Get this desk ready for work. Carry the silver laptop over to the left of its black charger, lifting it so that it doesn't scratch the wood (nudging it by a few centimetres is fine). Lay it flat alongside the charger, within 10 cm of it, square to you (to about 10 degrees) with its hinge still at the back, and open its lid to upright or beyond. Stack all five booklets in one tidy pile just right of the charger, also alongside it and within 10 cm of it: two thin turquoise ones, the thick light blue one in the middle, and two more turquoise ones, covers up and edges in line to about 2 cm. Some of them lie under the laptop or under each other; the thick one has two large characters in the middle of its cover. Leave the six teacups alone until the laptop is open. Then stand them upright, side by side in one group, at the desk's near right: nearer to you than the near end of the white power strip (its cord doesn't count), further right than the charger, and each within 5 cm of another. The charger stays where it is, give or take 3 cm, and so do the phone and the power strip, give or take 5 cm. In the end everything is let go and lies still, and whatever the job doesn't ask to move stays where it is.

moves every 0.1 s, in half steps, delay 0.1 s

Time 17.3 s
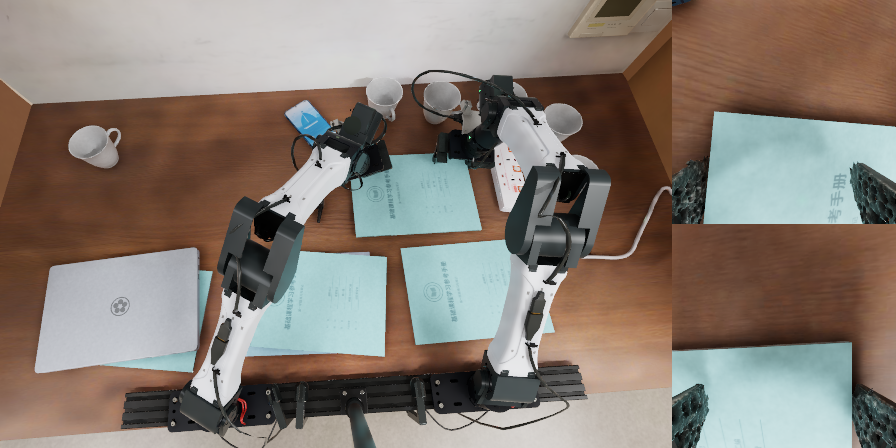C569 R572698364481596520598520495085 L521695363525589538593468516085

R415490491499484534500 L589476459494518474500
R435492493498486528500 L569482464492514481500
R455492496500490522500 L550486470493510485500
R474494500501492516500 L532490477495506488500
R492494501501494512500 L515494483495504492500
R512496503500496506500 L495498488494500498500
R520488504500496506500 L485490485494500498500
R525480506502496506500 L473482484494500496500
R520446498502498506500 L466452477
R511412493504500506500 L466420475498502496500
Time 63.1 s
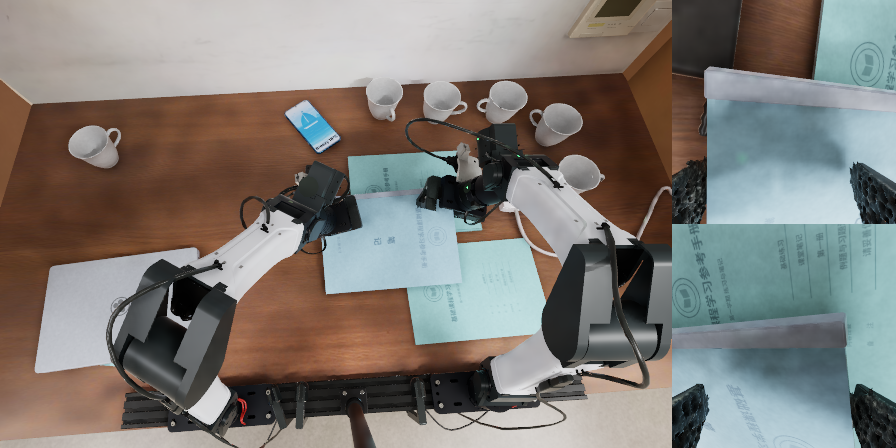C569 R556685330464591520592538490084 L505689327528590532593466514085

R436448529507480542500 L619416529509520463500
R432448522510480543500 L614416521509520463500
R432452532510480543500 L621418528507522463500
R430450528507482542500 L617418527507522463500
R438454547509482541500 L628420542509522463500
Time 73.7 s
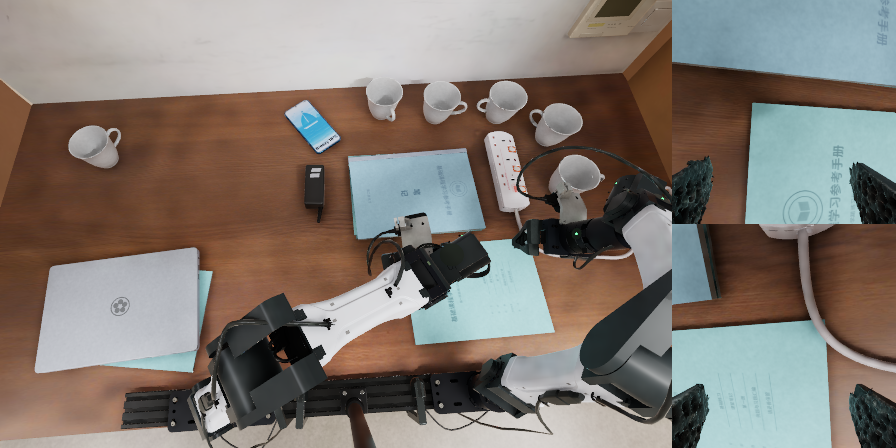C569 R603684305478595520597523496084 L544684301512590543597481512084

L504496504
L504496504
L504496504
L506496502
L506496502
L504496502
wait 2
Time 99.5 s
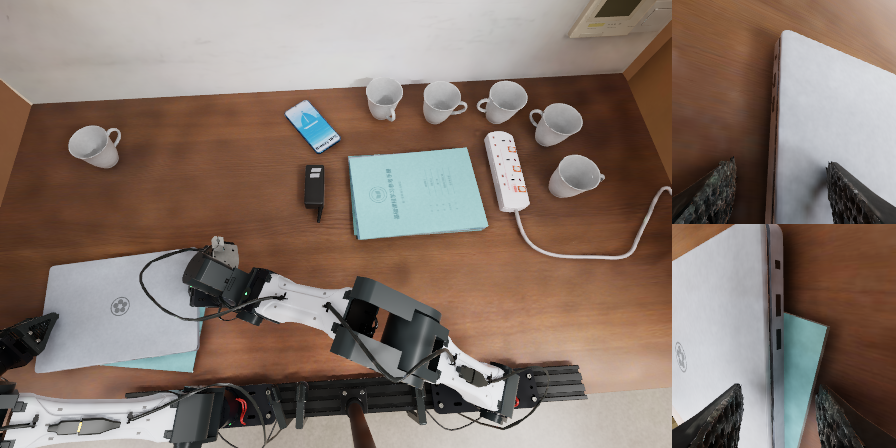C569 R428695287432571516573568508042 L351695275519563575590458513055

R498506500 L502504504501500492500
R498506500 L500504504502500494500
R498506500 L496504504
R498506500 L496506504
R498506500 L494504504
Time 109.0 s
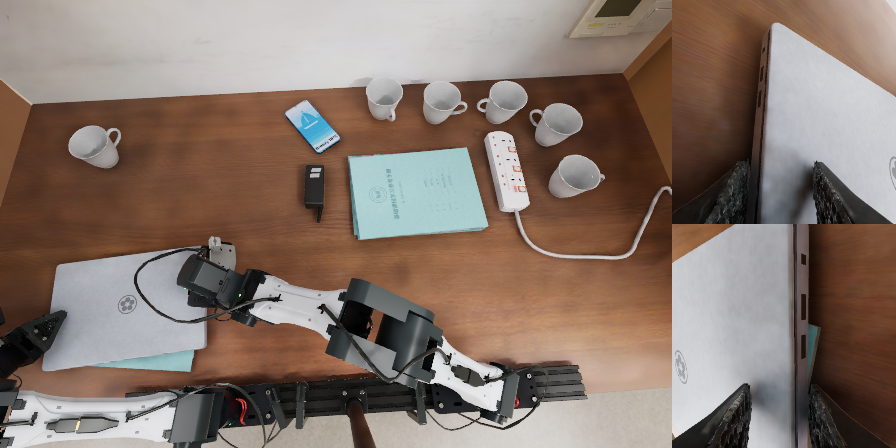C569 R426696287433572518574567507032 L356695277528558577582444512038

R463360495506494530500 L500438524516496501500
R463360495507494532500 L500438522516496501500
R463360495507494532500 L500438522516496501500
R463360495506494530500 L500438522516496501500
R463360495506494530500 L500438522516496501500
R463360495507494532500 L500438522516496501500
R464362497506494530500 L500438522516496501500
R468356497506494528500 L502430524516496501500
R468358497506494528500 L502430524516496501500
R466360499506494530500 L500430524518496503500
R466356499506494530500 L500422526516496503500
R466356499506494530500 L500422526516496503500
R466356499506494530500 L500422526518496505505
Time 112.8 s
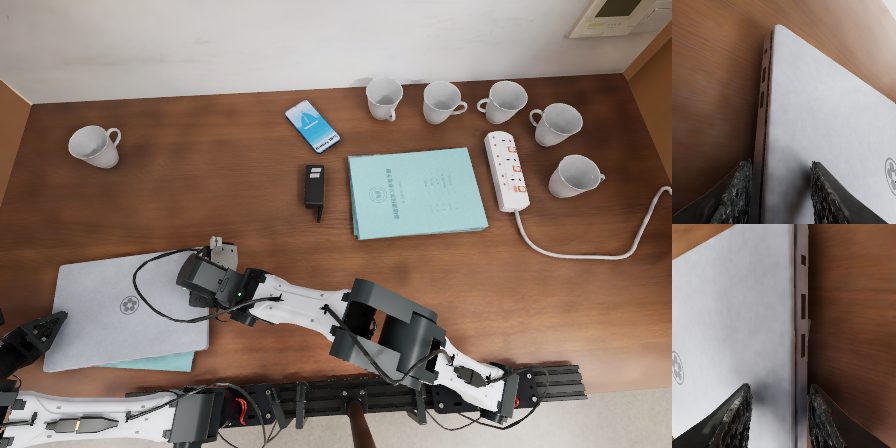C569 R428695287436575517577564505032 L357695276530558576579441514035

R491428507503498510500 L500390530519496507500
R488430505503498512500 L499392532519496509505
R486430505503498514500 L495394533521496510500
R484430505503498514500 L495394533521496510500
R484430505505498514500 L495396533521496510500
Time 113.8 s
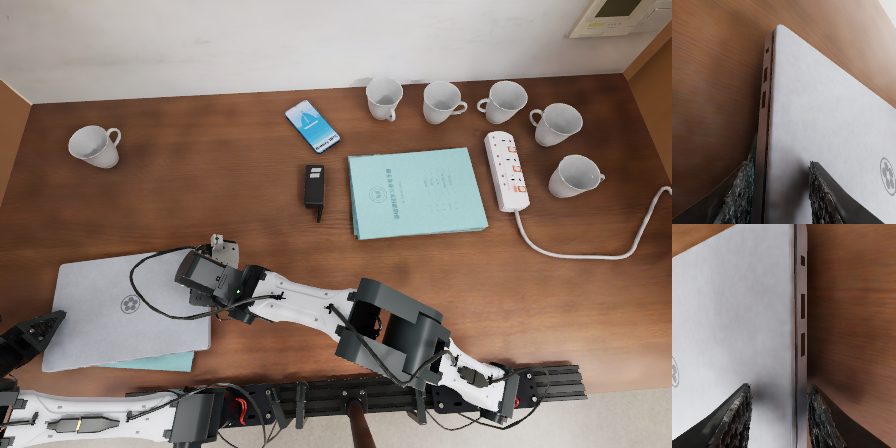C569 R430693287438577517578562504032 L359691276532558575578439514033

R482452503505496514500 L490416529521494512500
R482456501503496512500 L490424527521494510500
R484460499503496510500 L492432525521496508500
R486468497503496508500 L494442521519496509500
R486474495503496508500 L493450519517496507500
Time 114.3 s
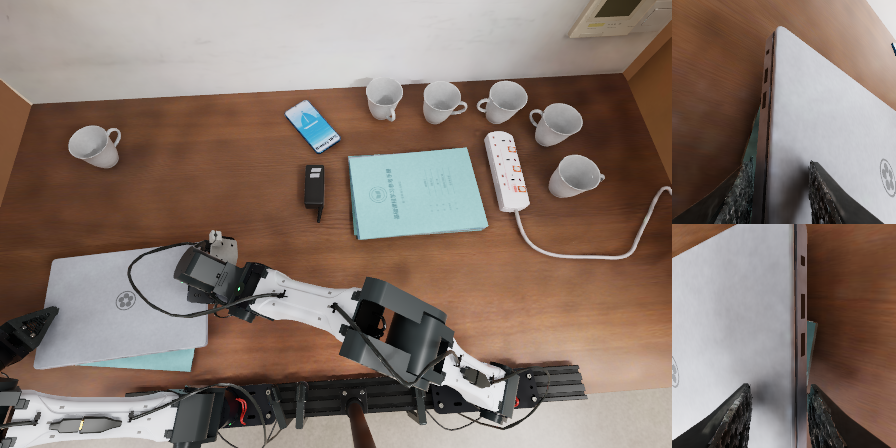C569 R429690288436575518577564505032 L358687278530557577579440514032

R486474495501496508500 L493454519517496507500
R485476493501496508500 L493454519517496507500
R499470516501498508500 L510450543517498507500
R513466537501498508500 L526448568517500507500
R524462554503498508500 L541448589516502505500
R531460560503498508500 L552448594516506501500
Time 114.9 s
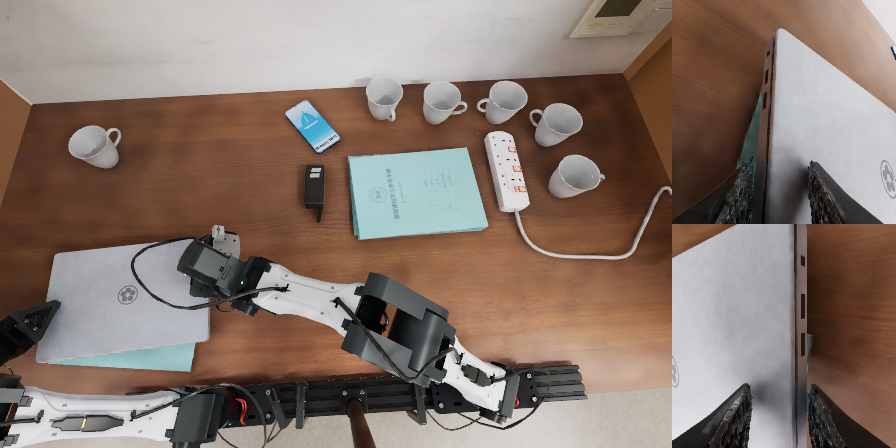C569 R432689294436574519576565504032 L360685284529557577580442513032

R525466540501498508500 L546456573514506499500
R525470534499496508500 L548464568512506499500
R525474534497496508500 L552470570512504499500
R520478526497496508500 L549470564512504499500
R521472530497496508500 L552464572514506497500
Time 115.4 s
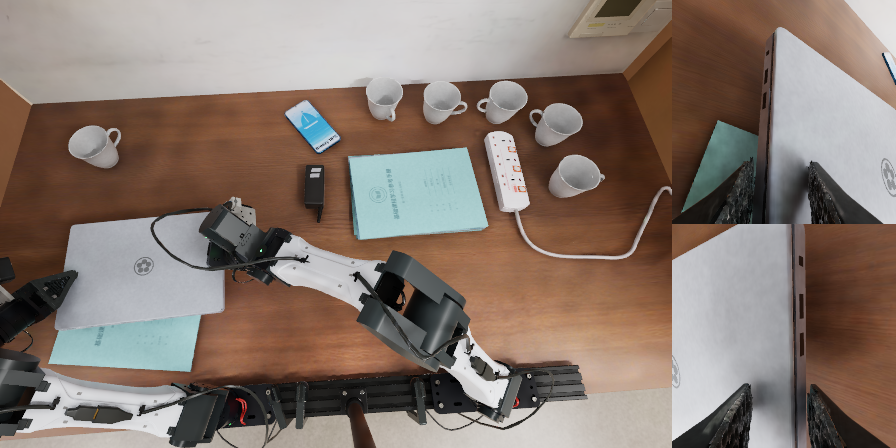C569 R439687307436574522576565504032 L368683298531556577580441510032

R521468532497496510500 L554462576514508497500
R516468525497496510500 L552462568514508497500
R517468531497496510500 L554462574514508497500
R517468535497494510500 L558464578516508497500
R510470527497494510500 L552464570516508497500
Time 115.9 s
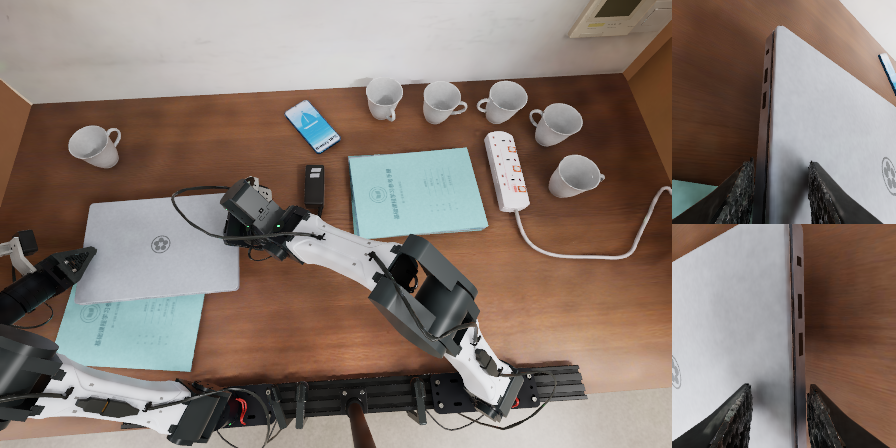C569 R447686317437574523576564501031 L375683310533556575580441508032

R509468533497494512500 L556462574514508495500
R505466538499492512500 L552460576516508497500
R499466532499492514500 L548458568516508497500
R497470538499490514505 L550460572516508497500
R497476542499490512500 L550462576514508499500
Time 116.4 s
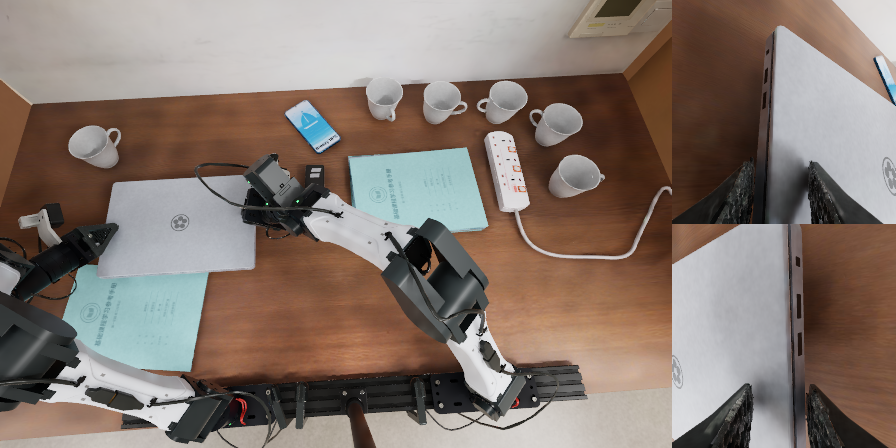C569 R455685328438574526576564499030 L382684323537556574579440507032

R491480535499490512500 L548462568514510499500
R493494539497488512505 L552466572514512499500
R493510537495488510500 L553468580514512501500
R484520523491486509505 L548468574516512501500
R481550510489484507500 L545486563514512499500
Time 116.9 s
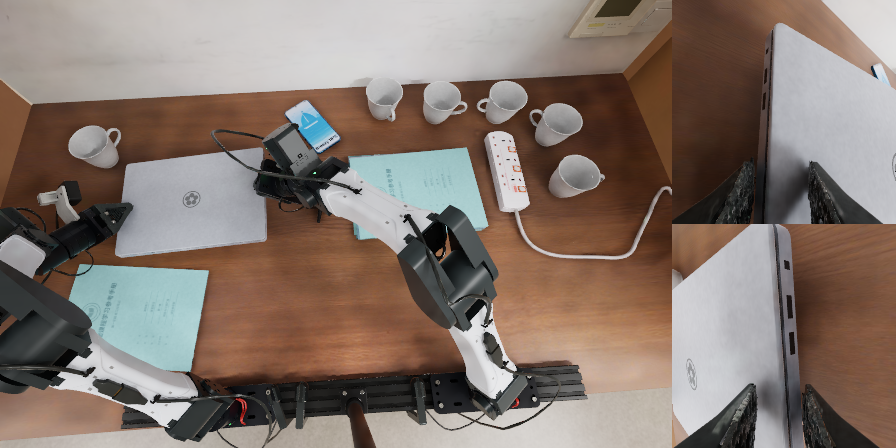C569 R462678342437571531575566499025 L389684335537557573580440507032

R476574496486484505500 L538502553514514499500
R470594480484484505505 L531516540514514497500
R467604469484484503500 L528526530512512495500
R467590463484484503500 L528510526514514495500
R470580456482484501500 L530502522516514497500
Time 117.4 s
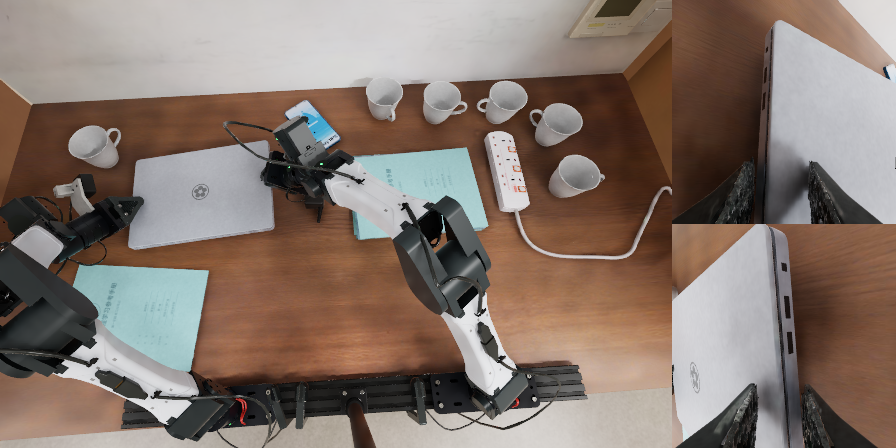C569 R462684348436570532574567500025 L389690338535559572580441510032

R474576454482484501500 L530502520516514497500
R472578454482484501500 L530506518514514497500
R474584452482484501500 L529514516512512495500
R474586452482484501500 L529516514510512495500
R476586450482484501500 L529516512510512497500
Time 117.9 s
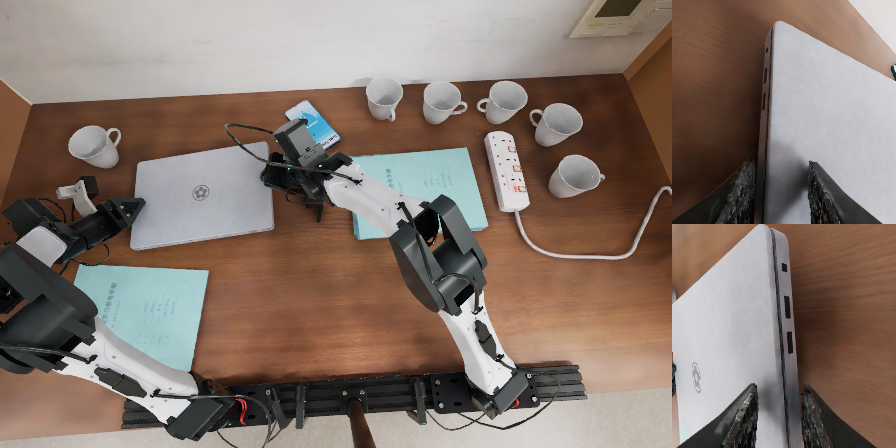C569 R462685348436569533573568501024 L389693338534561572581442511031

R478586448480484500505 L531512512512512495505
R481594443478484496500 L535510511513514491505
R481598443478484496505 L535514511511512489500
R481600443478484496500 L537516509509512489505
R481600443478484496500 L537516509509512487500
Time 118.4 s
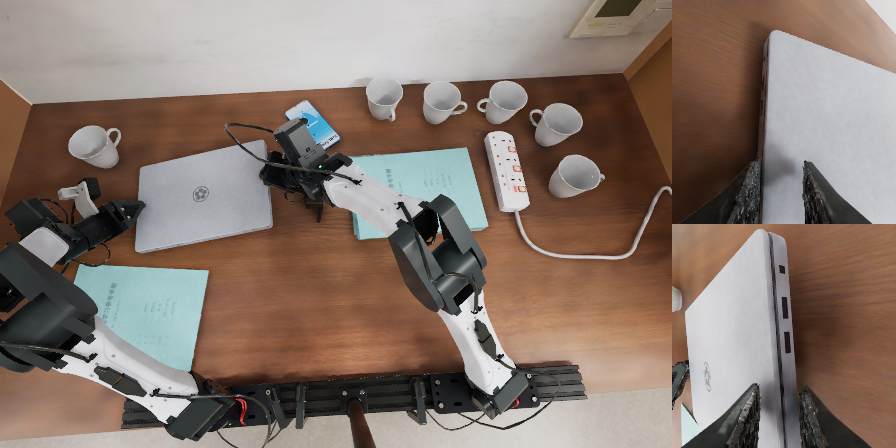C569 R461685349435568534573569502022 L388694338532562571583445511024

R481600443478484496500 L537516509509512487505
R481600443478484496500 L539514511511512487500
R481600443478484496500 L539514511511512485505
R481600443478484496500 L541512509509512485500
R481600443478484496500 L541512509509512485505
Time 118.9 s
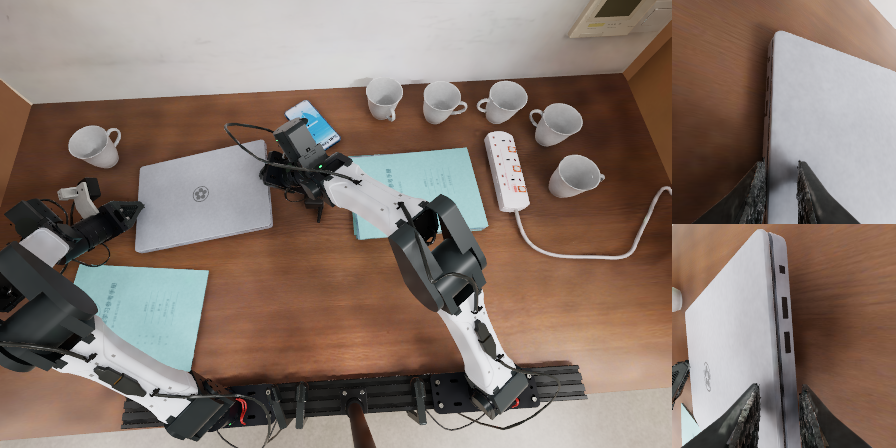C569 R461685349435568534573569502022 L387695338531563572583446511017

R481600441478484496500 L543512511509512485500
R481600441478484496500 L543510511511514483505
R483600443478484496500 L545510510511514483500
R483600443478484496500 L545508510511514483505
R481600441478484496500 L547508510511514483500
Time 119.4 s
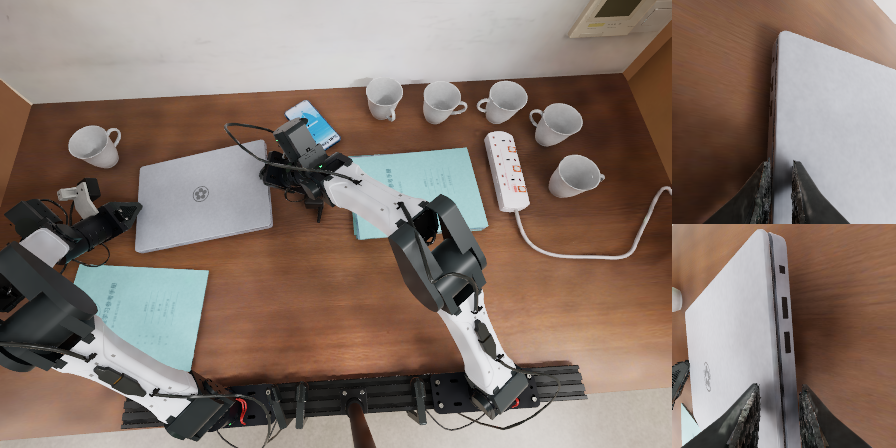C569 R461685349435568534573569502022 L386695338530563571584447512011

R483600441478484496500 L547508510511514481505
R483600441478484496500 L547508510511514481500
R481600441478484496500 L547508510511514481500
R481600441478484496500 L547508510511514481500
R481600441478484496500 L547508510511514481500
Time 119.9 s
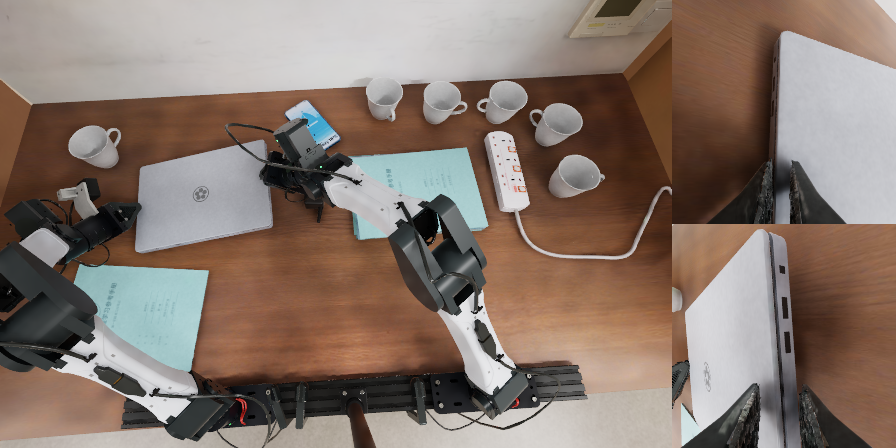C569 R461685349435568534572569502022 L386695338530563571584447512010

R483606441476484496500 L549508510511514481500
R483612443476484498500 L547508510511514481500
R483616443476484498500 L549508510511514481500
R483620441476486498500 L549508510511514481505
R483622437476486496500 L549508510511514481500
R483624437476486496500 L549508510511514481500
R483626435476486496500 L549508510511514481500
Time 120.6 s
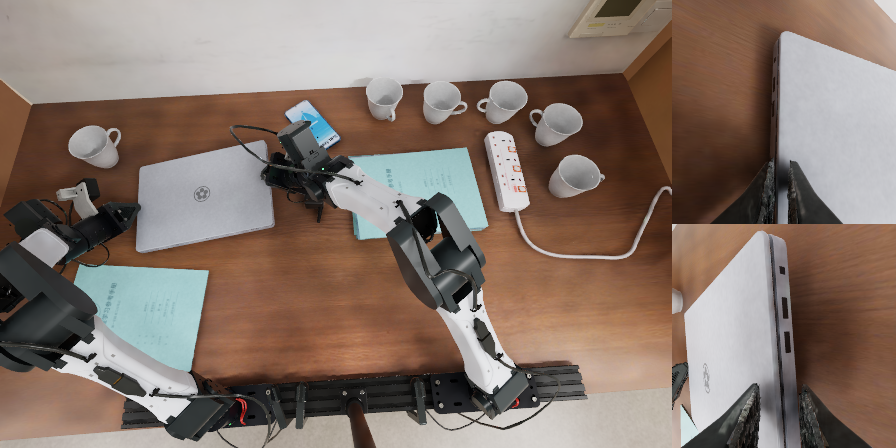C569 R461687350433566535571571503022 L386695338529563572584447512008

R483630433474484496500 L551508510511514481505
R483630433474484496500 L551508510511514481500
R482624431473484494500 L551508510511514481505
R482624427473484494500 L553508510509514481505
R482626427473484494500 L553510510508514479500
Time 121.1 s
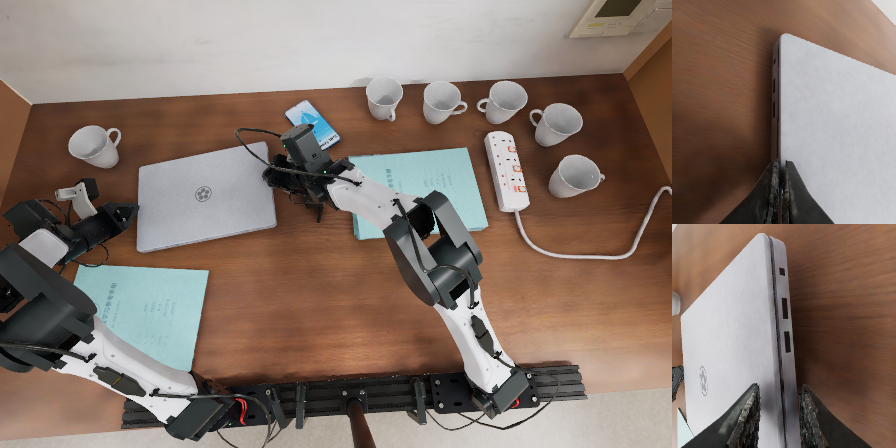C569 R462690351432564535570572503022 L386695338529563572584448512001

R482624425473484494500 L553510510509514481505
R482626425471484494500 L541518505503510486500
R486624427471486494500 L499528490498498494500
R488626431473486494500 L479530486494492500500
R500500500500500500505 L475524486494492502500
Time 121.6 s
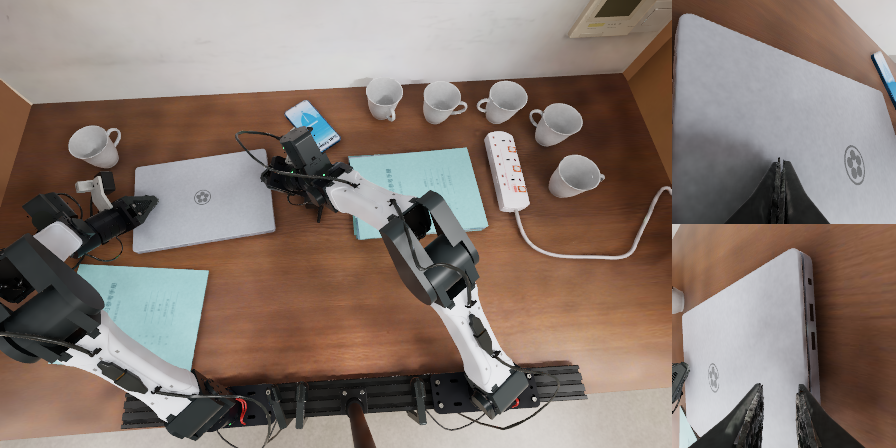C569 R458687352426558535564576509017 L396694341543554572579438499000

R500500500500500500500 L477516490494492504500
R515514511498506496505 L483516493494494504500
R525546510493508491505 L488516495494496504500
R536602501482508481500 L492514497494496504500
R540636497478508478505 L492514497494496504500
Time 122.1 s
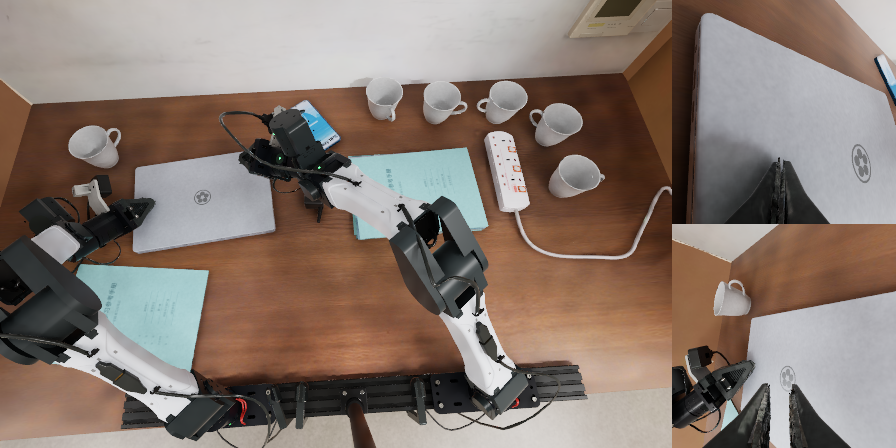C569 R452670351419546537555581520009 L395694341542554573579438500000

R540642497476508476500 L494514496494498502500
R540642497476510476505 L496512496
R538638497478508476505 L494512496
R532628497480508480505 L494512496
R524610498485506483505 L494512496
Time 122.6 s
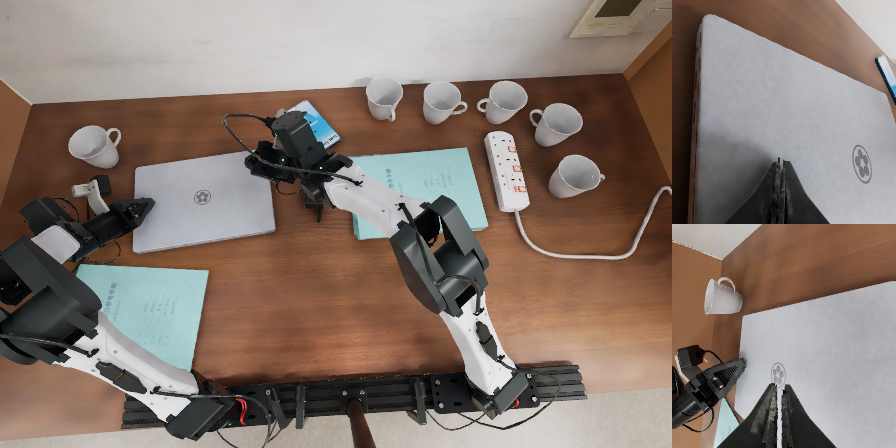C569 R455677351422552536559579515000 L394694341542554573579439500000

R516576497489504489505 L496512496
R506534498496502494500 L496512496
L494512496
R498492502 L496512496
R498492500 L496512496
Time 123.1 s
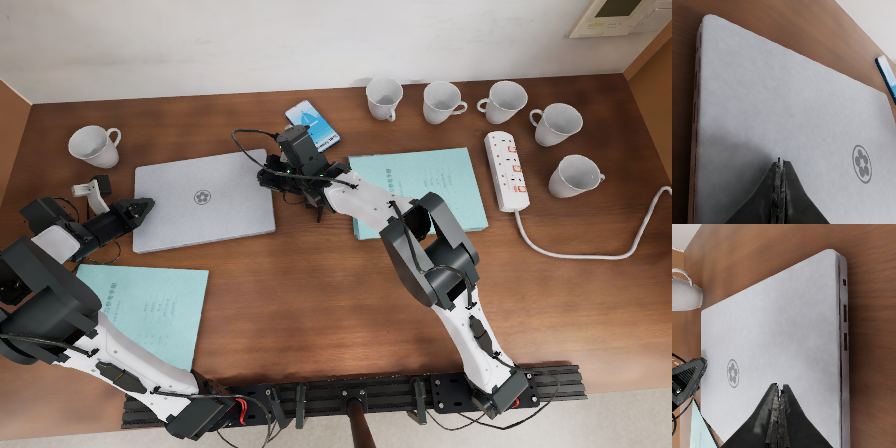C569 R457687350426558534564576509000 L394694341542554573579439500000

R498492500 L496512496
R509472487500500502540 L491482489496498502540
R522454474500500502540 L488454481496498502540
R534436455500500498540 L485448469490486503526
R536404449502502500540 L485448463490478503507
R531392455506504502533 L499442466494478496500
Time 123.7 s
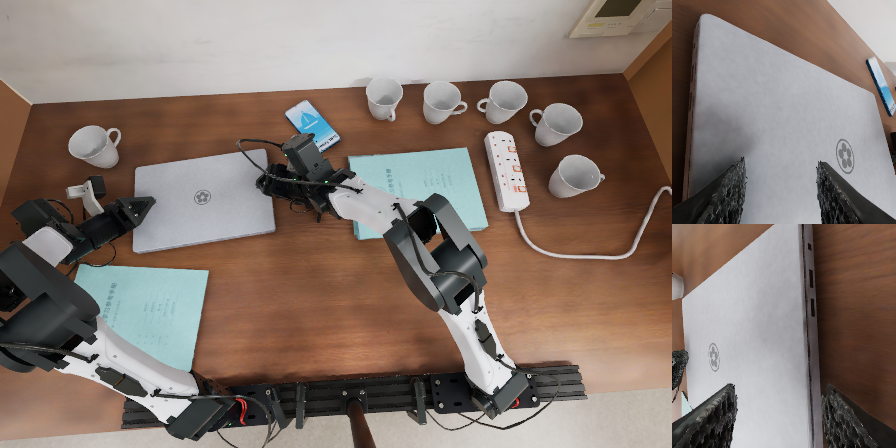C569 R463688343430564531568573505069 L394690336540556572577436507045

R530408447504506496514 L510442473497476492500
R533438433497508490500 L518440478501474488500
R533458431493510487500 L525438482503476486500
R528458427493510487500 L525434482505474484500
R532452427493512489500 L525432484507474483500
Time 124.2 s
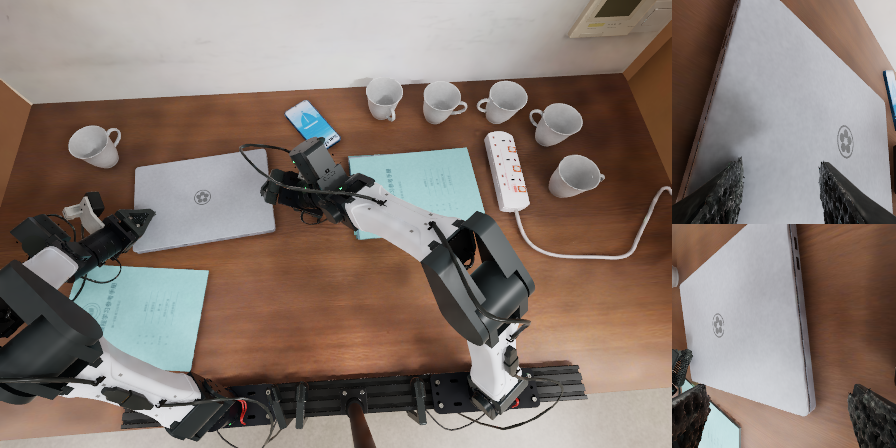C569 R471681331438573530576565498083 L396689329530561573570434527045

R531450433495512490500 L525434484507476483500
R533450433495512490500 L527436484507474483500
R535456431495512488500 L529438482507472481500
R529462439495512488500 L527440486507476483500
R522462448497510492500 L531440485507474481500
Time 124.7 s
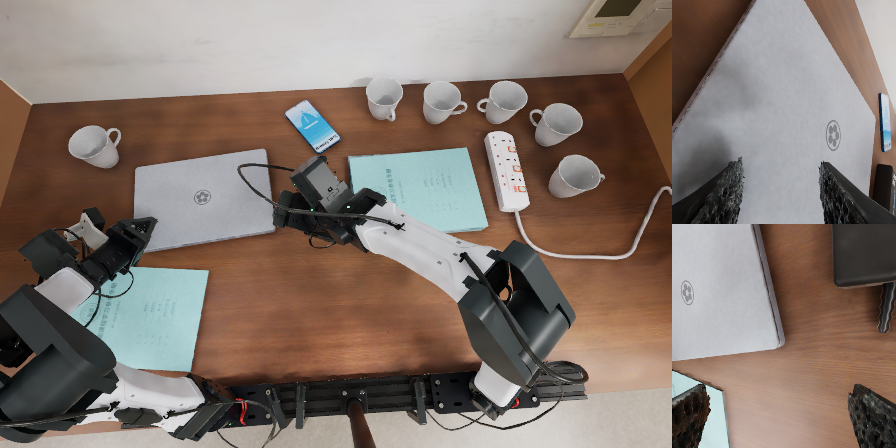C569 R479677317450582527583554489083 L400687322520562576556429543045

R520464454498510494500 L537442481506470479500
R515470467500508496500 L545448480504466478500
R505472484502506502500 L545452482504464478500
R499476492504504504500 L549462490504462476500
R499478492 L552468492504462474500
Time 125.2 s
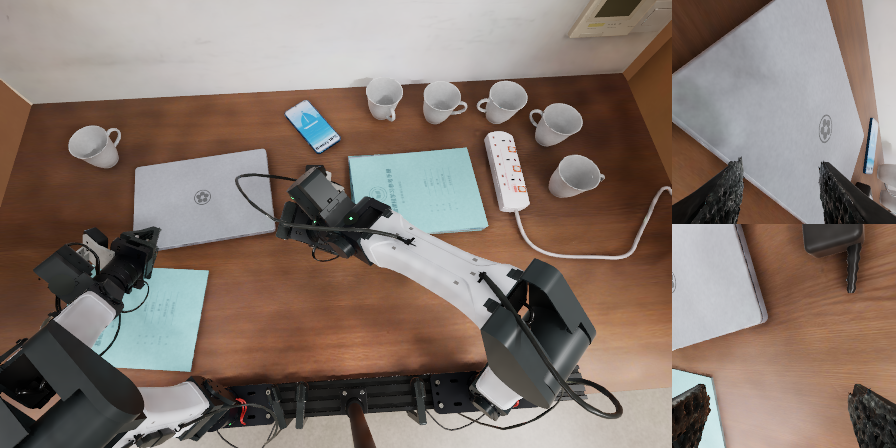C569 R482675312455585527585550485083 L406685315507564577535426558045

R497476492 L552476496502460474500
R495474492502502506500 L552480498502460474500
R496478494 L550484500502458476500
R498486496 L550486502502456476500
R500496496 L541494507504462478500
